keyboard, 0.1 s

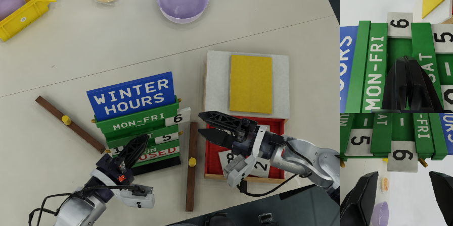R 64 728 218, -92 13 36, -6 -98 21, 57. L -49 730 189, 61 14 78, 2 98 -19, 0. Camera 939, 0 95 31, 100 0 0

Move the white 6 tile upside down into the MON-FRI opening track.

L> f1
